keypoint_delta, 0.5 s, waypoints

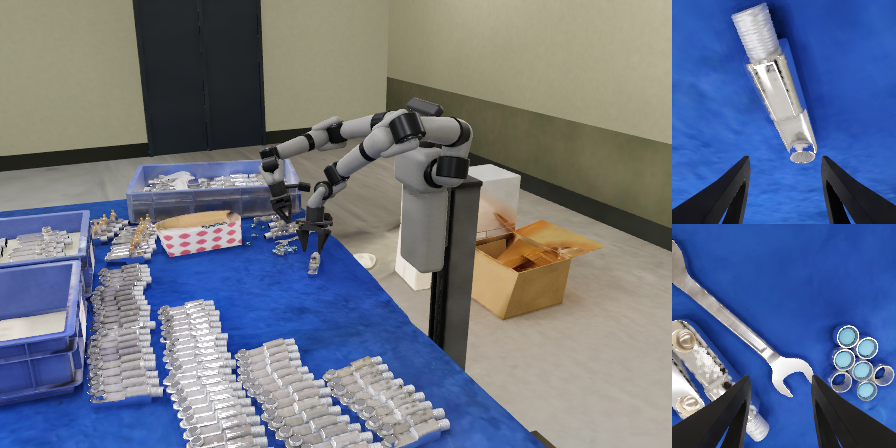R -165 699 1968, 29 96 -5, 4 -7 -100, 40. L -73 718 1738, -8 98 -21, 94 0 -35, 47. Camera 787, 0 34 94, 100 0 0

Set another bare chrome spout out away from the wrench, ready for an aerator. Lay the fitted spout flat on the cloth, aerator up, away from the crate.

R495481531404507509470515521 L497500520523500512505498473
